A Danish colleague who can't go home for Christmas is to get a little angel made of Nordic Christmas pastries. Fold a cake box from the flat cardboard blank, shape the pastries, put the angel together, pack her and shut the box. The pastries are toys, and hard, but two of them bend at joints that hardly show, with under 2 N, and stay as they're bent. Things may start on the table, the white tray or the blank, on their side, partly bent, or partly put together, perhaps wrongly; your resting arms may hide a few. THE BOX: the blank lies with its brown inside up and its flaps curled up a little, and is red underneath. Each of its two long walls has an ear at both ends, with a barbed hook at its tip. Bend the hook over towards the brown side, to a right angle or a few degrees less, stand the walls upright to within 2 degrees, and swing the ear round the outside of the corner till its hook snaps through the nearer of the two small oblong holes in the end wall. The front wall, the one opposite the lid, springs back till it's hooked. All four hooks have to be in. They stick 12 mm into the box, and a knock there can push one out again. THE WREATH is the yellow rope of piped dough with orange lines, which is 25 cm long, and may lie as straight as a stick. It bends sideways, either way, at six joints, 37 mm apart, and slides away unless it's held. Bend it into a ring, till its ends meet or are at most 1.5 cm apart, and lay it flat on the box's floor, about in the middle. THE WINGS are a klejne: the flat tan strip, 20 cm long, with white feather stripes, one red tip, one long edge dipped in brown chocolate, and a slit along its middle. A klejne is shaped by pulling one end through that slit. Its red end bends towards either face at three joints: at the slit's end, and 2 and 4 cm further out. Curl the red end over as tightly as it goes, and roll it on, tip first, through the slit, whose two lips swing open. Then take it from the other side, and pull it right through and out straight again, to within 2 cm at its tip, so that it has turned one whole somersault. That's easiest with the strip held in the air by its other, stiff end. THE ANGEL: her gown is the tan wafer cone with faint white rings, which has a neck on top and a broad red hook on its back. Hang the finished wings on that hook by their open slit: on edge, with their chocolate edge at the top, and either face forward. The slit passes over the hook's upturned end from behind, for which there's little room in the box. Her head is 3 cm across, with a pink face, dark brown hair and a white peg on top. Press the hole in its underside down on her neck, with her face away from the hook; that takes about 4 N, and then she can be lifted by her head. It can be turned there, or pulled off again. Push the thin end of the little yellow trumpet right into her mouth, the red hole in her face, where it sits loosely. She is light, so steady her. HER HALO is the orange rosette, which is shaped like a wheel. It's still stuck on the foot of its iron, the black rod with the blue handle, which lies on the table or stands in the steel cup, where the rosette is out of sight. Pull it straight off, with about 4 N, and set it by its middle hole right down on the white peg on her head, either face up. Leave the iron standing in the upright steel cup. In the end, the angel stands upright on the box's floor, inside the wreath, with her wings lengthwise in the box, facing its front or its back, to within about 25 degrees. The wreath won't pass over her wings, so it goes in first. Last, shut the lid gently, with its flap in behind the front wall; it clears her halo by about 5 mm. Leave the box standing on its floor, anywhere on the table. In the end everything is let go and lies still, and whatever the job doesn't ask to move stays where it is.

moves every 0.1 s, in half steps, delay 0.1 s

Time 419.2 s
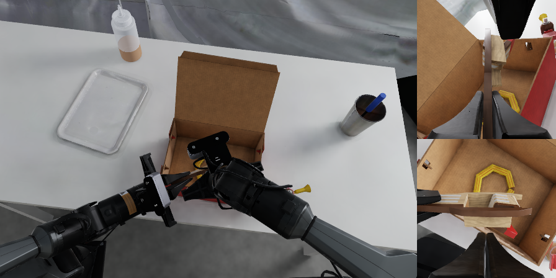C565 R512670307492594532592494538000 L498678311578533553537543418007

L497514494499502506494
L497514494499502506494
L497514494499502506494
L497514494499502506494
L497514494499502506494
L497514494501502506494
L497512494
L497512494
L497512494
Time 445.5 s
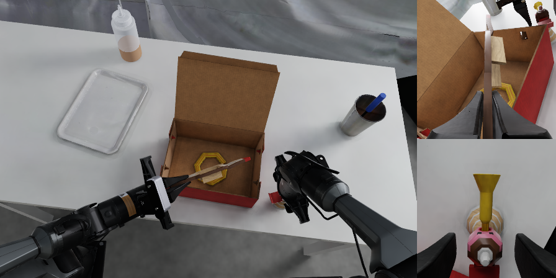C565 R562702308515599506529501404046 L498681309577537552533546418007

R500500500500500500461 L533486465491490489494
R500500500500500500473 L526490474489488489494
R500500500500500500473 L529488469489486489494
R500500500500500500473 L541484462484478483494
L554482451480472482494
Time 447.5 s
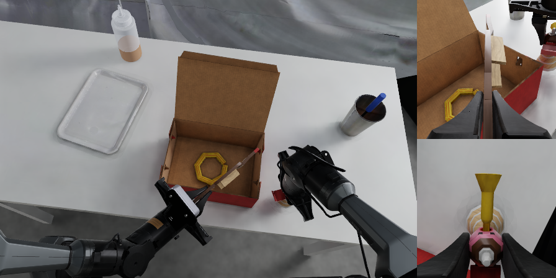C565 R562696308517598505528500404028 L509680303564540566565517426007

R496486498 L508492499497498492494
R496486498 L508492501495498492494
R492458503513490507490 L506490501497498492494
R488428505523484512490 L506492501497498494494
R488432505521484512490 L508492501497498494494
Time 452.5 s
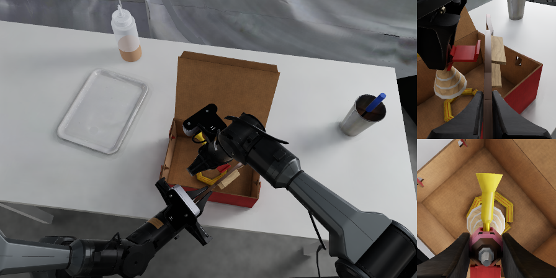C565 R510677324484596523577497563027 L509680303564540565565517426007

R484500503502494502490 L504490504497496492494
R484496501502494504490 L504490502497496492494
R484494501502496504490 L506490501497498492494
R484494501502496504490 L506490501497498492494
R484494501502498504490 L504492504497496492494
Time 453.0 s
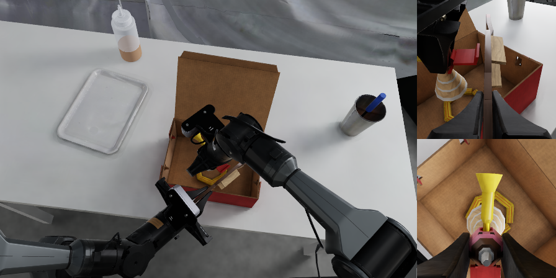C565 R510678324485596523576497565027 L509680303564540565565517426007

R486494501 L506492501497498492494
R486494501503498506490 L506490501497498492494
R486494501503498506490 L506490501497498494494
R486494499 L504492502497498494494
R484494499 L504492502497498494494
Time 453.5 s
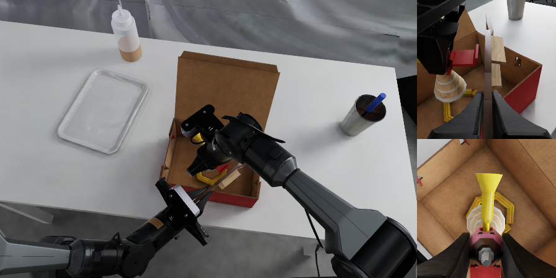C565 R510678325485596523576497565027 L509679303564540565565517426007

R486494499 L504492502495496492494
R486494499 L504492502495496492494
R486494499 L506492501497498492494
R486494499 L506492501497498494494
R486494499 L504492502497496494494
R488494501 L504492502497496494494
R492496501 L504492502495496492494
R496496500 L504490502495496492494
R498496502 L504490502497496492494
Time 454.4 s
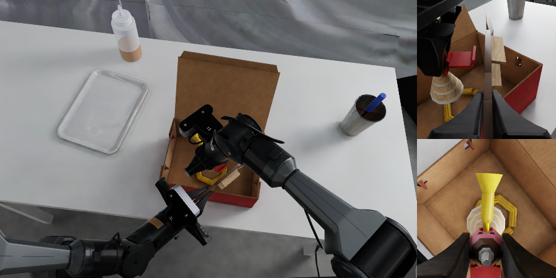C565 R508678324483596523575497566027 L509680303564540565565517426007

L506490501497498492494
R498496500 L506490501497496492494
R498496500 L504490502497496492494
R498496500 L504490502497498492494
L506490501497498492494
L506490501497496492494
L506490501497498492494
L504490502497498492494
L504490502497496492494
L506492501497498492494
L506490501497498492494
L504490502497496492494
L504492502497498494494
L504492502497498494494
L495488512497500492494
L488486519495502492494
L480486526497502492494
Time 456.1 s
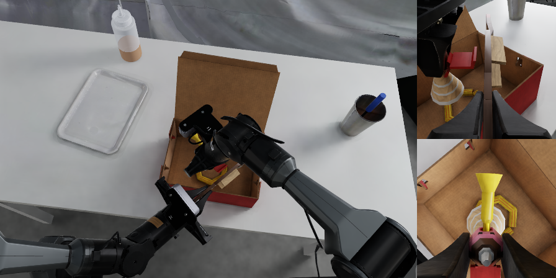C565 R508678325483596523575497566028 L509679304564540565565517426007

L478486526495502492494
L480490526495500492494
L482492524495500492494
L489494515497500494494
L497502508497500494494
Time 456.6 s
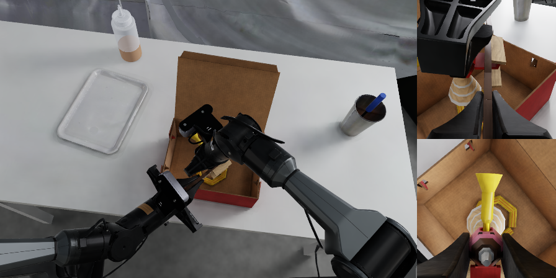C565 R508678325483596523575498566028 L504678309565540564564516425007

L500506504497498494494
L500510504495498492494
L501512506495496494494
L501512506497496492494
L501512508497496494494
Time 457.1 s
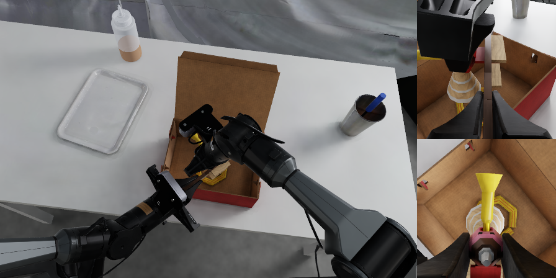C565 R508678325483596523575498566028 L504681309567540563563516424007

L499510506497496494494
L499504506497496494494
L499500506497496494494
L501498508497494494494
L501496508497494494494
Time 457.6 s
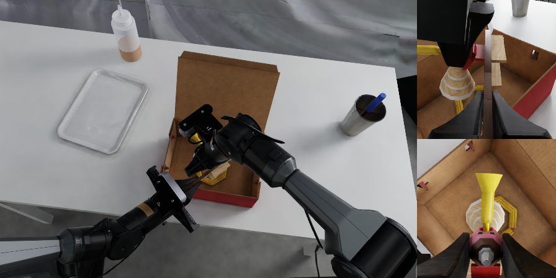C565 R508678325482596524575498566028 L503682309567540563563516424007

L501496506497496494494
L501496506497496494494
L501496506497494494494
L501496506497496494494
L501496506497496494494
L501496506497494494494
L501496506497496494494
L501496506497496494494
L501496506497494494494
L500496504497496492494
L500496504497496494494
L501496506497494494494
L501496506497496494494
L501494506497496494494
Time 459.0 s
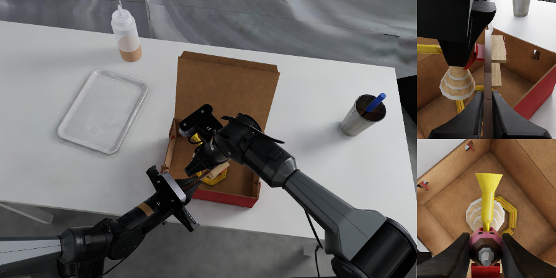C565 R508678325482596524575498566028 L503683310566540563563516424007

L501494506497496494494
L501492506497496494494
L499488506497496494494
L499484506497496494494
L499482506495496494494
L499478506495496492494
L501476508495496492494
L503478506497496490494
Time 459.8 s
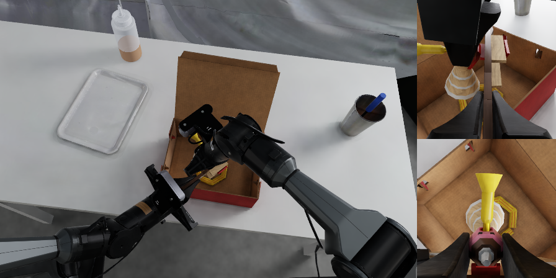C565 R508678325482596524575498566028 L502682310566541563563517424007

L505482506497496490494
L504484504497496492494
L504484504497496490494
L504484504497496490494
L504484504497496490494
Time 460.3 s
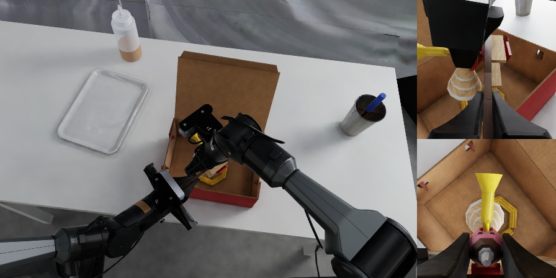C565 R508678325482596524575498566028 L502681311566541564563517424007

L506484503497496490494
L506484503497496490494
L505484506497496490494
L505484506497496490494
L504484504497496490494
L506484503497496490494
L506484503497498490494
L507486505497496490494
L507490505497496490494
L509492507497498490494
L509494509497498492494
L509496509497496492494
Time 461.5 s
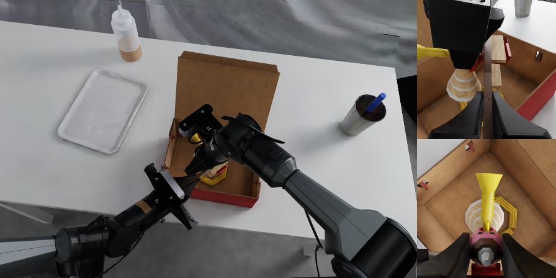C565 R508678325483596524575498566028 L502681311566540563563516424007

L507500509497496494494
L507496507497496492494
L507492507499496492494
L505490508499496492494
L505490508499496492494
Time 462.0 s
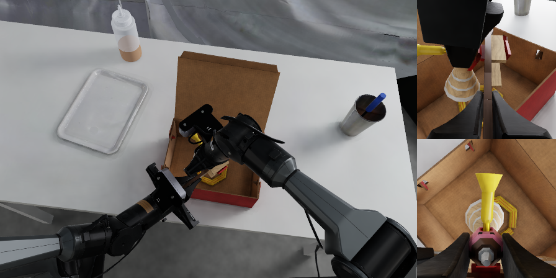C565 R508678325483596524575498566028 L503682311566541563563516424007

L505490506499496492494
L503490506497496492494
L503490508497496492494
L503490506497496492494
L503490506497496492494
L504492504497496492494
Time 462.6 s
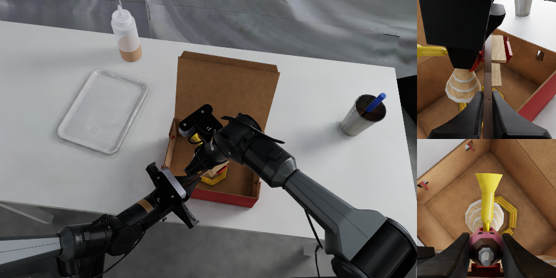C565 R508678325483596524575498566028 L503682311566540563563516424007

L504492504497496492494
L504490504497496492494
L503490506497496492494
L503490506497496492494
L503492506497496492530
L504492504497496492530
L504490504497496492522
L504490504497496494500
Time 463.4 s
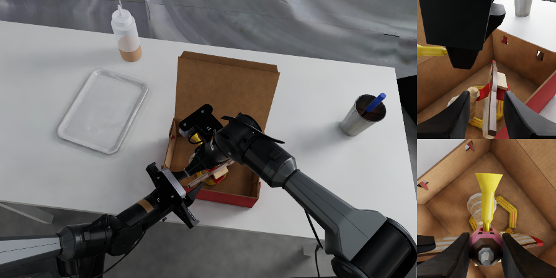C565 R508678325482596524575498566028 L503682311566540563563516424035

L503490506499496494500
L503490506499496492500
L505490506497496492500
L505490506497496492500
L504492504497496492500
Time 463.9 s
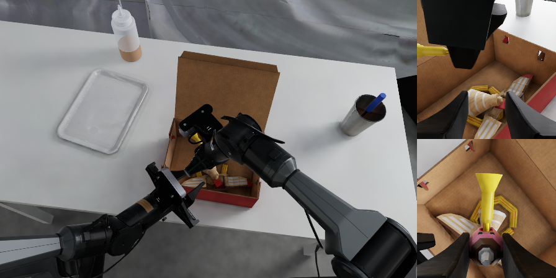C565 R508678325482596524575498566028 L503682312566540564563516424035

L489484491497496492500
L476476476497496492500
L463472465497496494500
L456474462496496496500
L454468460501498490500
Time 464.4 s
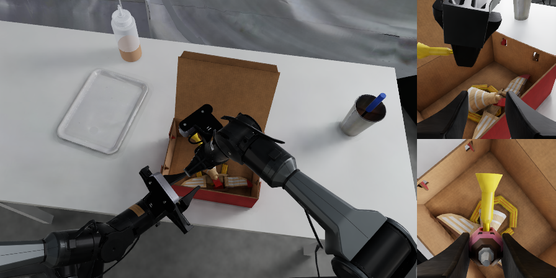C565 R508678325482596524575498566028 L499679307567539564563515424035

L452462460507498483500
L450452460512498477500
L448446462516498473500
L462460479510496479500
L476478496505494486500
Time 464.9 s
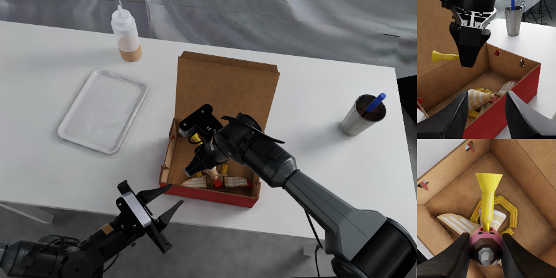C565 R508678325482596524575498566028 L490669297573524564562515423035

L488490505499494492500
L496496502497496494500
L500496500495498494500
L500496500495498494500
L500496500495498494500
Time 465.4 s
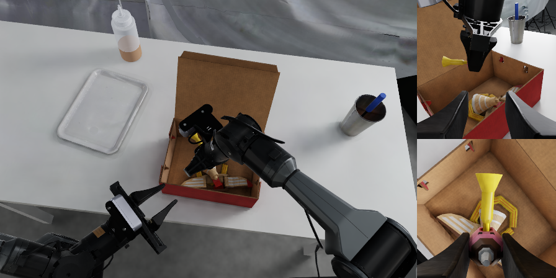C565 R508678325482596524575498566028 L488668298572522566564516425035

L500496500495498494500
L500496500495498494500
L500496500495498494500
L500496500495498494500
L500496502495498494500
L500496502495498494500
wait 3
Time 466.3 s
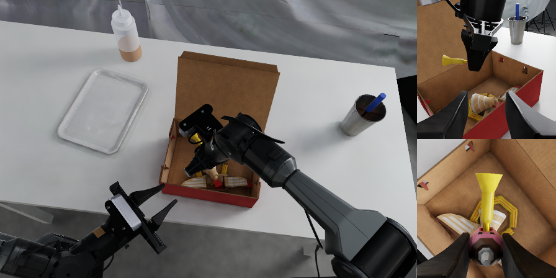C565 R508678325482596524575498566028 L488668298572522566565514425035

R526502496500510500490 L507494509487496487500
R549504492500518500490 L516492517476494478500
R569506486498526502490 L524494520465494473508
R580504491500532502490 L532498517461498471508
R582504495502534502490 L536504517458498476508
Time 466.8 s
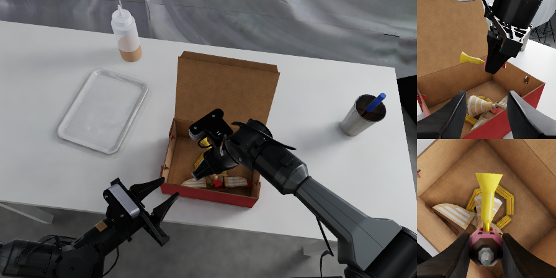C565 R515678322484596523580499560028 L489667302570522567570495429040

R582504495502534502490 L536508517456498478500
R582504495502534502490 L536510519454498482506
R582504493502532502490 L534514519454498484500
R582504493502532502490 L532518519453498488506
R582506493502532502490 L532520519451498490500
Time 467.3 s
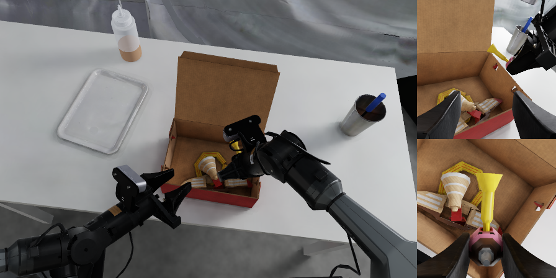C565 R530678319488596526591500541028 L495669307572531563570463438050

R582506493502532500490 L530522519451498494506
R582506491502532500490 L530524519452498498500
R582506491502532500490 L528526520450496500505
R582506491502532502490 L526528518450496504500
R556504495502524502490 L524528518450494506505
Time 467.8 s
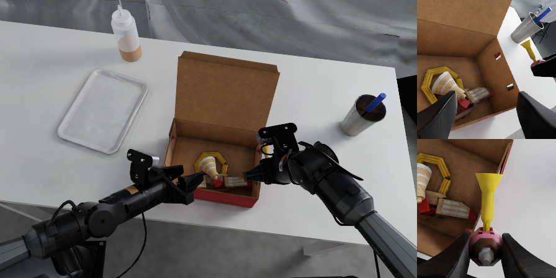C565 R546679316493596528598500521028 L500673312571548552570442458058

R532504499502514500490 L522530516449492511500
R512502503 L518534517449492517506
R508504505 L514534519451492518500
R508504505 L514536519454490520505
R508504503 L514536519454488522500
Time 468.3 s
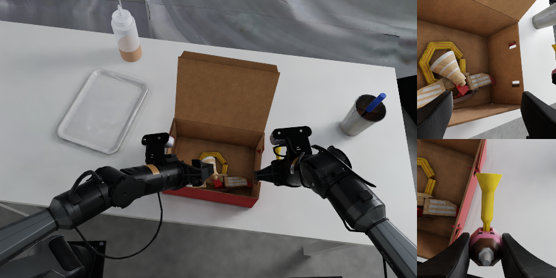C565 R551679315495596529599501514028 L505678315564568536576437483066

R506504503 L512538519456488526505
R506504503 L510538519458486528500
R506502503 L510540517461486532505
R506502503 L508540517463484533500
R506504503 L508542517467482537500
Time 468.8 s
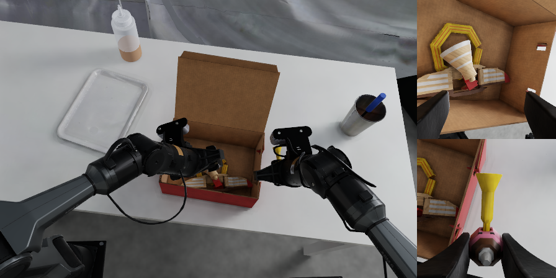C565 R551679315495596529599501514028 L508685320548585520586449508073

R506504503 L505540516469482539500
R506504503 L501530510481486530500
R506502503 L501528506484488527500
R506502503 L502526504488490525500
R506502503 L505524506488490525500
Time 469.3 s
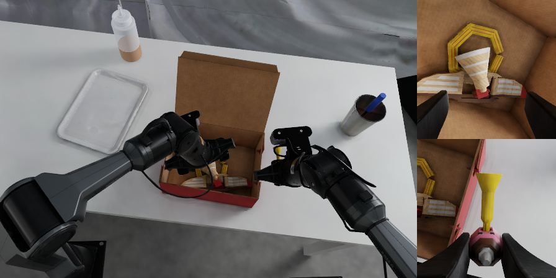C565 R551679315495596529599501514028 L510691324527596509592472526074

R506502503 L500520504490492521500
R506502503 L500518502492492521500
R504502504 L500518502494492521500
R504502504 L500520502494492521500
R504502504 L500520502494490521500
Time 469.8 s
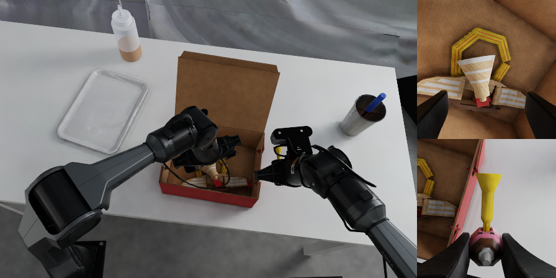C565 R551679315495596529599501514028 L511694326516598507593482533074

R504502504 L498514500495494516500
R504502504 L496508496497498510500
R504502502 L495504494499500506500
R502502500 L496504496
R502502500 L496504496
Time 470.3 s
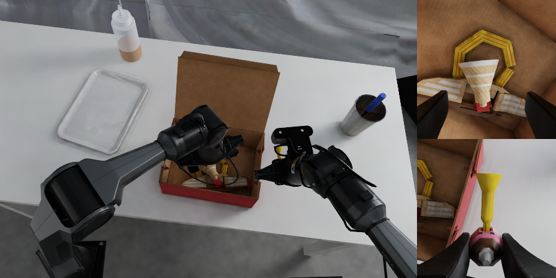C565 R552679316496595530599500513028 L512696326510599506592489537074

L496504496
L496504496
L496504496
L496504496
L498502496
hold
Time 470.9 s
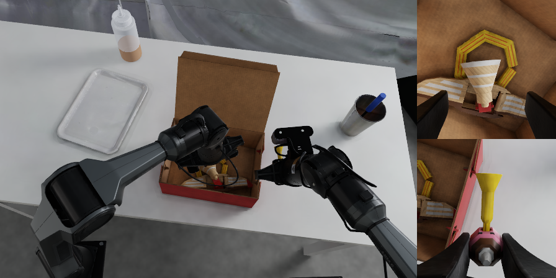C565 R552679316496595530599500513028 L511696326508599505592490537074

hold
hold
hold
L507514487497496506486
L514526475495492508486
L510524477495494508492
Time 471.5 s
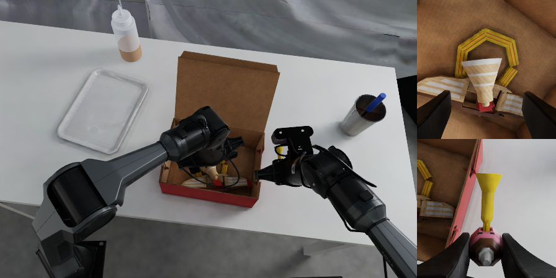C565 R552679316496595530599500513028 L512697325507600505592492538065

L510524479495494508485
L508522481497492506485
L509522483497492506492
L507522487498494504500
L503522494
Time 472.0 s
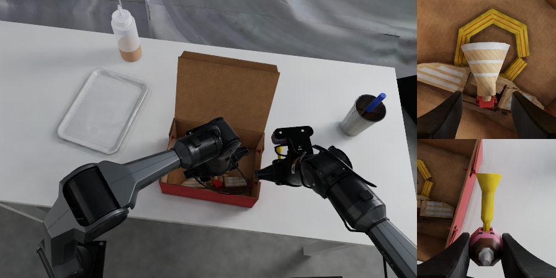C565 R552679316496595530599500513028 L514702320501600502591498542047

L502520498
L500520500
L500522500
L500524502
L500520502
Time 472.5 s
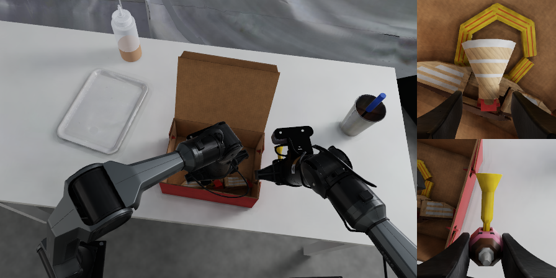C565 R552679316496595530599500513028 L514705319500600501590500543047

L500514500
L500508500
L500506500
L500504502
L500504502
L500504502
L500504502
L500504502
L500504500
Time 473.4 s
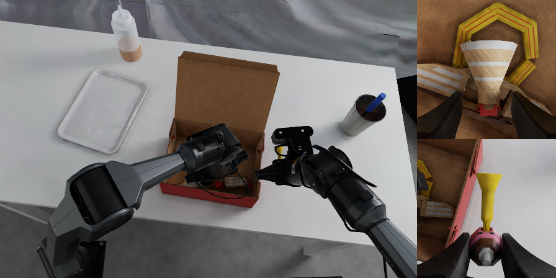C565 R552679316496595530599500513028 L514707319500600501590500543047

hold
hold
hold
hold
L500500500500500500495
L500500500500500500495
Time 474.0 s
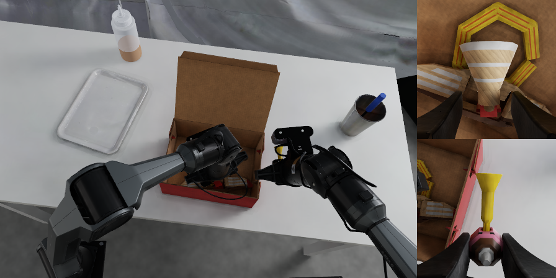C565 R552679316496595530599500513028 L514708319500600501590499543046

L500500500500500500490
L500500500500500500490
L500500500500500500490
L500500500500500500490
L500500500500500500490
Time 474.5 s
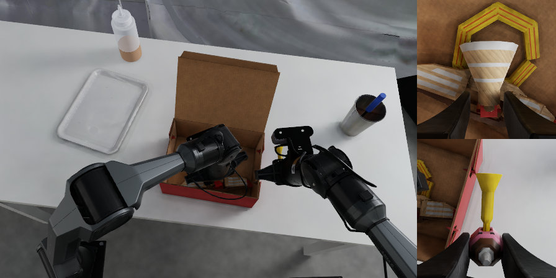C565 R552679316496595530599500513028 L514708319500600501590499543029

L500500500500500500490
L500500500500500500490
L500500500500500500490
L500500500500500500495
L500500500500500500495
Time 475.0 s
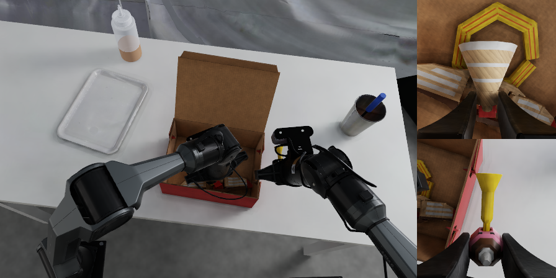C565 R552679316496595530599500513028 L514708319500600501590499543020

L500500500500508500495
L500500498500514502505
L500500498500520502500
L498500496500524502500
L498500496500526500500
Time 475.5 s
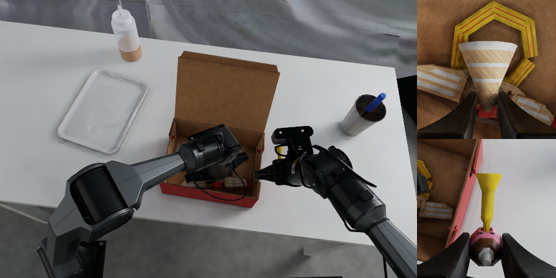C565 R552679316496595530599500513028 L514708319500600502592499538020

L498500496500526500500
L496500496500526502500
L495500494498524502500
L493500493498524502500
L493500495500526502500
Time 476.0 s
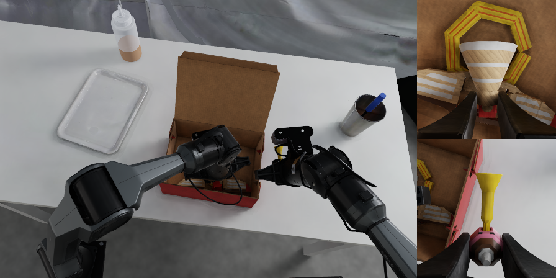C565 R552679316496595530599500513028 L514708319501600502597499523020

L495500492500526502500
L495500492500526502500
L495500492498524502500
L495500492498524502500
L493500495498518502500
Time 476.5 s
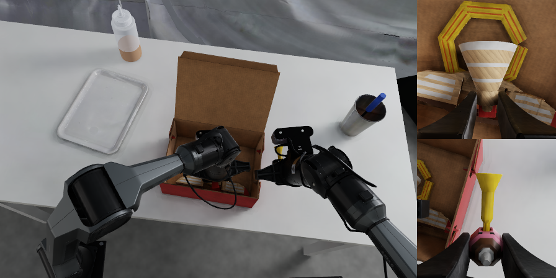C565 R552679316496595530599500513028 L514708319501600502600499508020

L495500494500512502500
L495500494
L496500496
L496500496
L496500496
L496500496
L496500496
L496500496
